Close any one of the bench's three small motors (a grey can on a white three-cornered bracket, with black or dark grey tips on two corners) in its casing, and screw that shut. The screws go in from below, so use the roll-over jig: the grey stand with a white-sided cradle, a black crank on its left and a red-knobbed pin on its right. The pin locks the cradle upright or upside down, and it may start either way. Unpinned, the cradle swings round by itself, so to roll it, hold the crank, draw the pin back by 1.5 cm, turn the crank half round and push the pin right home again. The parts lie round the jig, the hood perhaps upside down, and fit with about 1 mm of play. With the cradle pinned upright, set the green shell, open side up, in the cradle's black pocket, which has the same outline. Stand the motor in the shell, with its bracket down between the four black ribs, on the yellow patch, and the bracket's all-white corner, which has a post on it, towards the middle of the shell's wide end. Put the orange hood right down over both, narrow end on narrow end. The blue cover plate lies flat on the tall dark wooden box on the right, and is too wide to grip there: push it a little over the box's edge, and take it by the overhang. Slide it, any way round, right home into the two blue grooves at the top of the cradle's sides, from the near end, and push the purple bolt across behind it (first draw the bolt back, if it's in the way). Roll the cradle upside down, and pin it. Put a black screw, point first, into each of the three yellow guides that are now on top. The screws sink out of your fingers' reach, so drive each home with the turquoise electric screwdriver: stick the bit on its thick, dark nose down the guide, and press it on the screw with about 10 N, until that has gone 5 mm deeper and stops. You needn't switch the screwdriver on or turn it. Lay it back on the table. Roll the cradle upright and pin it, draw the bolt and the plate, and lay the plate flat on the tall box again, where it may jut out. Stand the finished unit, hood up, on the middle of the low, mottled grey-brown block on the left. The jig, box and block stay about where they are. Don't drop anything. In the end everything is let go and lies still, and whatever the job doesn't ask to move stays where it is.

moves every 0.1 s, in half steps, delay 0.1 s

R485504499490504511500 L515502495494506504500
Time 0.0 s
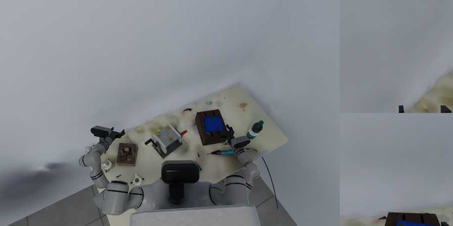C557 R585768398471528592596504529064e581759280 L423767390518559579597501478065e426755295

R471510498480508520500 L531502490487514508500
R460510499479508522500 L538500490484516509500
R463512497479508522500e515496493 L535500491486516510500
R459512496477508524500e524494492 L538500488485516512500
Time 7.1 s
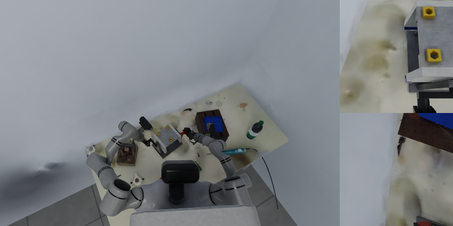C557 R527795403452564560541577451018e589754308 L467796382524595519563500423018e418732325

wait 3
R504500506
R511500510
R518498515
R523498519
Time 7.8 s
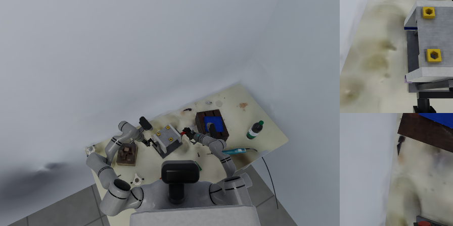C557 R527795404451564558541576450018e590754309 L467796382524595519563499423018e418732325

R520498516
R517498512e513492507
R510498508e511492504 L500490500
R510498508 L500482500
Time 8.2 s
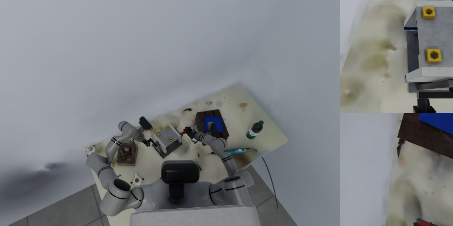C557 R529795405451564559541577450018e591753310 L467795382524595519563499423018e418732326

R511498506 L503474497
R509498505 L504470495
R509498505 L508468490
R507498505 L511466487
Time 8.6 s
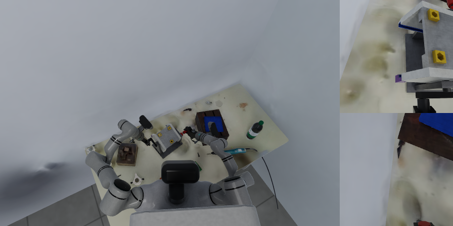C557 R529795405451564559541577450018e592752310 L468790381524595519563499423018e418730327

R503498503 L518466479
L523466472
L530474464
L534482459
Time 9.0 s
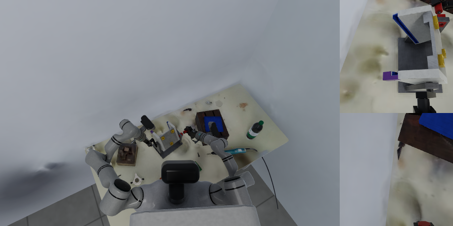C557 R530795406452564559541577450018e592752310 L472783375524595519564499423018e419729328

L536498458
L536508460
L535520461
L534528465
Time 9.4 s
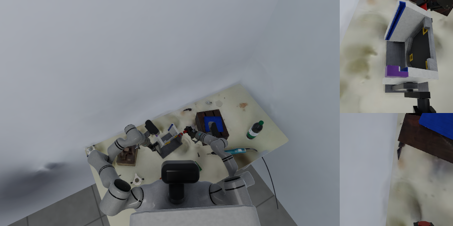C557 R530795406452564559541576450018e592752310 L479785366524595519564500423018e421732327

L520520480
L513520488
Re509494503 L513524488
Re509494503 L512522489
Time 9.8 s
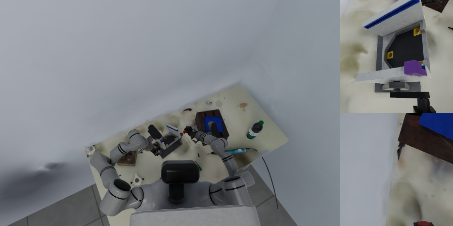C557 R530795406452564559541576450018e592752310 L482790363524595519563500423018e422735325

L508518494
L508518496
L506516496
L505512498
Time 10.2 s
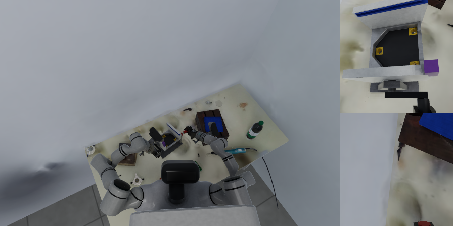C557 R530795406452564559541576450018e593752311 L483793362524595519563500423018e422737324

L504510499
L504512499
L504514499e508516490
L504510499e508514490
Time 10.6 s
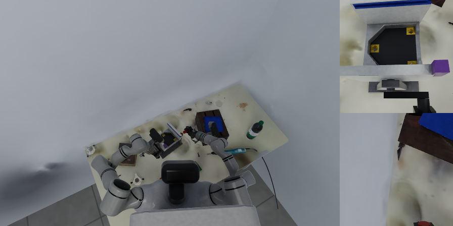C557 R530795406452564559541576450018e593752311 L483795362524595519563500422018e423739323

L504504499
hold
hold
hold
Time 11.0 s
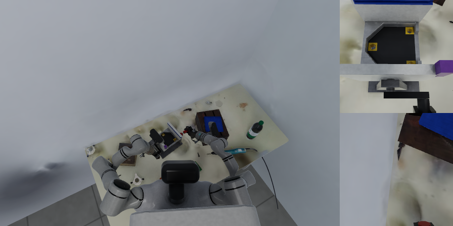C557 R530795406452564559541576450018e593752310 L483796362524595519563500423018e423740322

hold
R495500496
R490500492
R490500492
R485500488
R484500486
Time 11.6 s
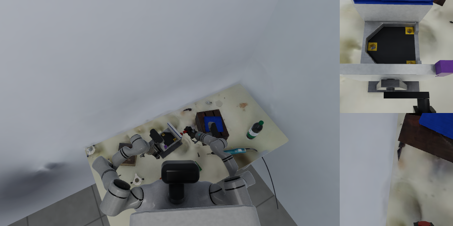C557 R529795405453564560541577450018e592752310 L483796362524595519563500423018e423740322

R485500488
R485500488
R484500486
R485500488
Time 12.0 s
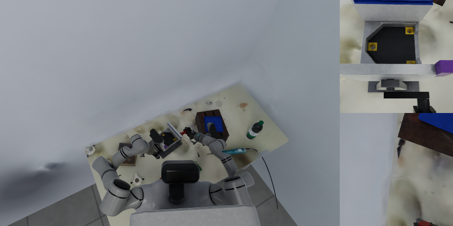C557 R528795404453564560541577450018e592753309 L483796362524595519563500423018e423740322

R490500492
R490500492
R490500492
R490500492
R490500492
R490500492
R490500492
R490500492
R486500491
R485500488
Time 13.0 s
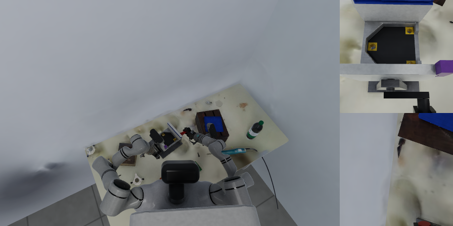C557 R528795404453564560541577450018e591753309 L483796362524595519563500423018e423740322

R485500488
R485500488
R485500488
R485500488
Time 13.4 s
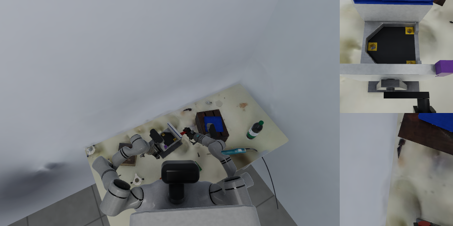C557 R528795404453564561541577450018e591753308 L483796362524595519563500423018e423740322

R485500488
R485500488
R485500488
R485500488
R483500488 L500500500500500500517
R483500488 L500500500500500500517
R483502488 L500500500500500500515
R489500494 L494502498
R489500494e507494505 L494502498
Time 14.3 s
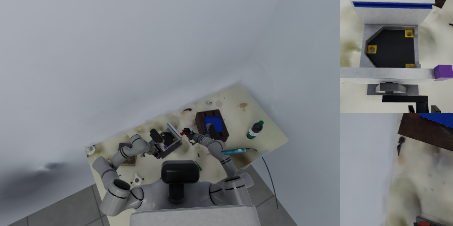C557 R527795403453564560541577450018e591753308 L484795363525595520563499423034e423740322

R489500494e509494505 L496502499
R491500495
R493500495
R493500495
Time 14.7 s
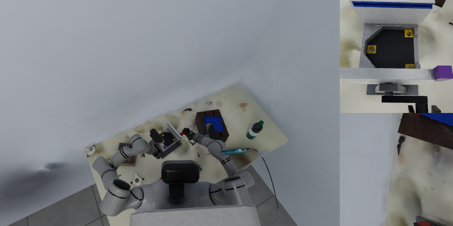C557 R526795403452564560541577450019e592753309 L483795362524595519564499423034e424738324

R493500495
R493500495
R493500495
R493500495
R493500495
R493500495499498502518 L493472495499500502500
R493500495499498502518 L489444490498502506500
R495502496500498500514 L486440486497506509500
R509510499 L481452481494508511500
R507508498 L472468471493508514500
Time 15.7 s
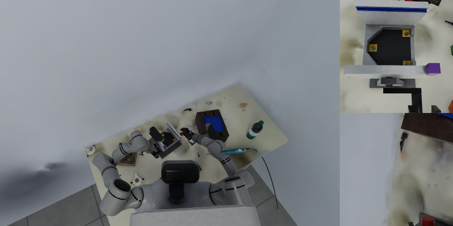C557 R524794402451563560541577451034e592753309 L480786359519597515562500421034e424734328

R505506498 L464482464491510518500
R518488479496500499500 L464494464491510518500e483458519
R530470458494500498500 L467498467493508514500e476456515
R540460455495502496500 L468498472495508513500
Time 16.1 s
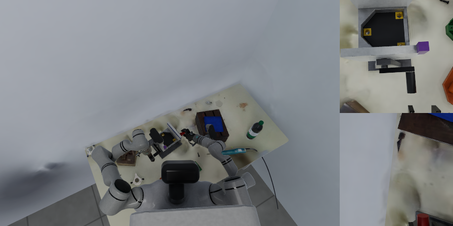C557 R527791398451565558541576450034e594752308 L473784351507599508556502417034e423727332

R530482445485502488500 L463502461493508514500
R520498433476500483500 L455504452490508518500e483468507
R510500459486498486500 L470504470494506511500e480460508
R508502460486500486500 L471502475497506509505
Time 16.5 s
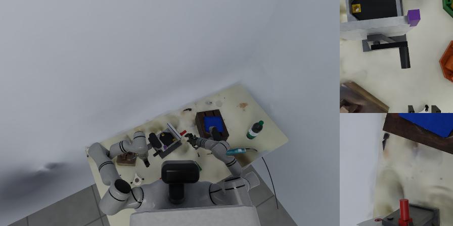C557 R531789386457575550547566441034e597750310 L465784344498600503552504415034e420723333

R508508441478502484500 L462506459493508514505
R503506455483498488500 L470506466492506512500
R506506453485498488489 L472508471494504511500e486468504
R509510438481500487489 L466510465494506511500e483462505
